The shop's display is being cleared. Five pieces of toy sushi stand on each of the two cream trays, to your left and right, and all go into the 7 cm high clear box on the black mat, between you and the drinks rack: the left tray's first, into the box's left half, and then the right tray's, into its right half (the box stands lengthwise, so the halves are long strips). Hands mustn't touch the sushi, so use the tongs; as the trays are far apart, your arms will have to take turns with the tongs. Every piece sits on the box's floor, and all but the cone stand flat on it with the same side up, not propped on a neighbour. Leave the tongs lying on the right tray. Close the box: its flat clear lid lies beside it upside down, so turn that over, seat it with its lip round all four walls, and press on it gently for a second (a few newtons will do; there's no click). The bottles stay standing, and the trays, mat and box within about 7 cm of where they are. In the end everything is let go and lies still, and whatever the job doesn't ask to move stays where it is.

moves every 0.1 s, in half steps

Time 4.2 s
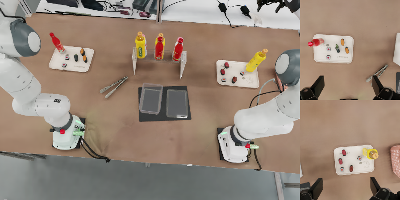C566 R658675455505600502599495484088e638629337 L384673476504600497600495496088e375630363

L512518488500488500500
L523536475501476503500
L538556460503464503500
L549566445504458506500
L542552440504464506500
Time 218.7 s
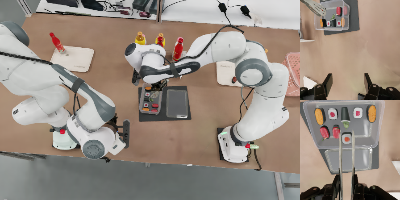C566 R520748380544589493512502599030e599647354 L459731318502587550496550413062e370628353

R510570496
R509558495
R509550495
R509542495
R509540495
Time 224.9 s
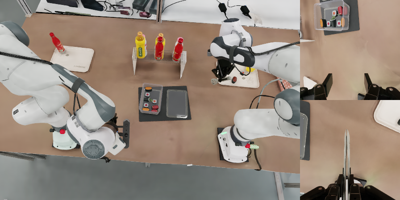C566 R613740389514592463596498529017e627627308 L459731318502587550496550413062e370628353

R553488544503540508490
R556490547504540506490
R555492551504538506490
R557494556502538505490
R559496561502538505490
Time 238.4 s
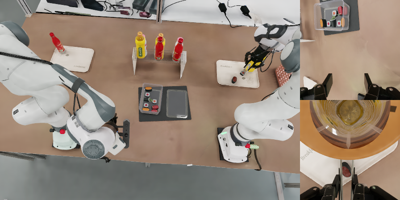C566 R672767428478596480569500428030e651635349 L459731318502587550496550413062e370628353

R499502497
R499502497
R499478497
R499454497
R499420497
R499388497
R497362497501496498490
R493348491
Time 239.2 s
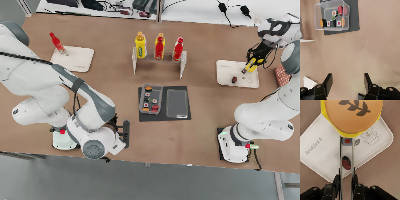C566 R671757428477595478570500428030e649633345 L459731318502587550496550413062e370628353

R474352474503488497490
R457360458501480498490
R439392444501472498490
R427422435502468496490
R426448428500466496490
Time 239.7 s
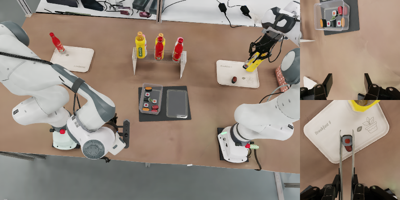C566 R664739424478595476578502437030e643629335 L459731318502587550496550413062e370628353

R426468422500464496490
R428476418500464496490
R430478419500464494490
R431478417500464494490
R430476419500462494490
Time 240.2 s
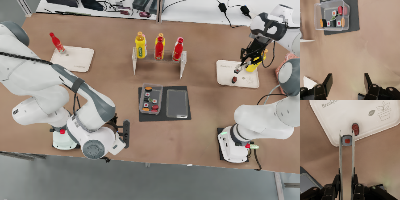C566 R649738413483594471590503456030e636627325 L459731318502587550496550413062e370628353

R432476420501462492490
R431476421503462493490
R430478423503462493490
R435478427502462494490
R431478430502462494490
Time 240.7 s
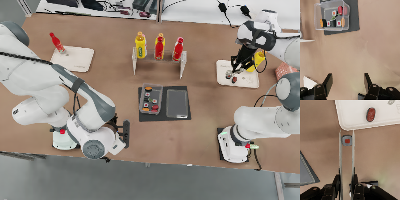C566 R633738401491594467598502482030e630626314 L459731318502587550496550413062e370628353

R428478433502462494490
R432478439504464495490
R429478440504464495490
R429478442504462495490
R433478446504464495490
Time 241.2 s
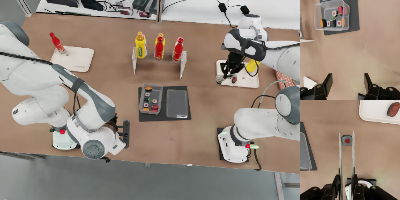C566 R618738392500594465600503506030e628627306 L459731318502587550496550414062e370628353

R429478451504464495490
R427480452503462497490
R434480460503464497490
R431480463502464494490
R428480466502462494490
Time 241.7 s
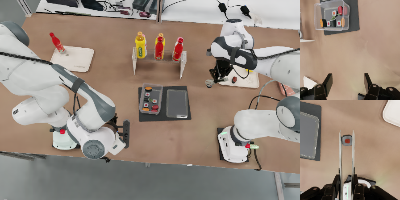C566 R604738385508593465596503529030e627627302 L459731318502587550496550414062e370628353

R432478470503466497490
R426476476503464497490
R421474482503462497490
R425474488502464496490
R416478493502462496490
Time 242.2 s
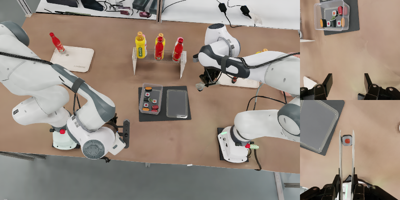C566 R589737380516594469586502551030e626628301 L459731318502587550496550414062e370628353

R410482497500462496490
R417484502497464497490
R412486509498462495490
R413486516499460493490
R420486521501462492490
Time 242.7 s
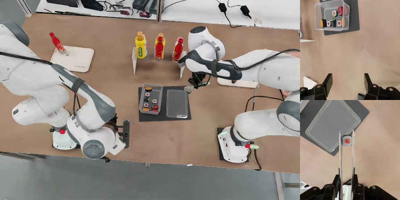C566 R574737378521594472574503567030e625627306 L459731318502587550496550414062e370628353

R416486526501462492490
R412486529501460492490
R413486531501460492490
R409486532501460492490
R406486533501460492490
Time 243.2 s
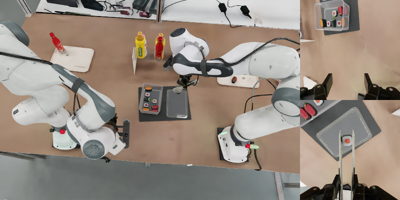C566 R556737379528593478554503584030e621628321 L459731318502587550496550414062e370628353

R408484533504462491490
R405486536504462491490
R402486537504462491490
R402486537503464493490
R405490536505468493490
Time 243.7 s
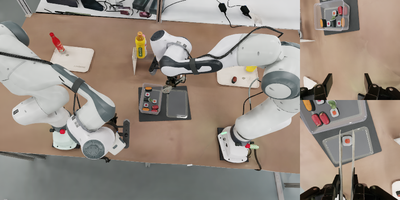C566 R539738381534593485532504595030e615632337 L459731318502587550496550413062e370628353

R416494536505472493490
R429494535505476493490
R441492532507480494490
R452490532507484494490e461530531
R464490530509486495490
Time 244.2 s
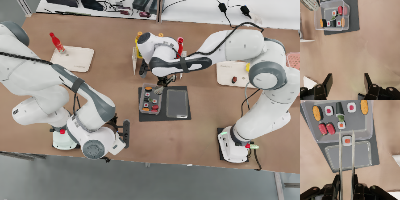C566 R527740383536593488519505598030e608638347 L459731318502587550496550413062e370628353

R474490530509488495490
R481492529511490494490
R484492528511492494490
R486494529511492494490
R483494530510492496490
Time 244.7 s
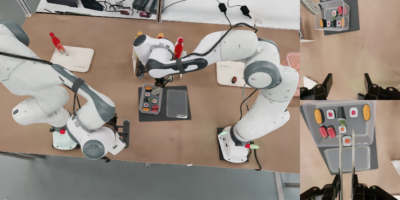C566 R524742383537592490515505599030e605640349 L459731318502587550496550413062e370628353

R488492530510494496490
R490488528510496496490
R492484529510496496490
R495482528510496496490
R495480528510496496490
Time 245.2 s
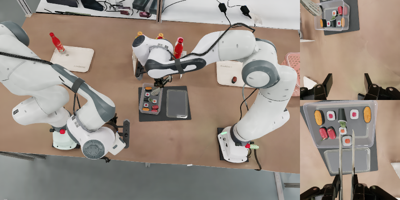C566 R523743384537592490513505599030e604642350 L459731318502587550496550413062e370628353

R497480527510496496490
R495482522510498496490
R496488514505500498490
R498496506
hold
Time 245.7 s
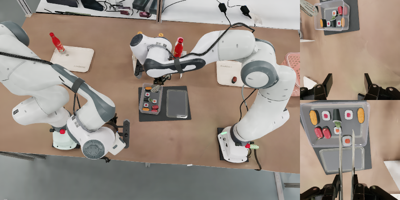C566 R522741387539592494511501599030e603642350 L459731318502587550496550413062e370628353

R502504501
hold
hold
hold
hold
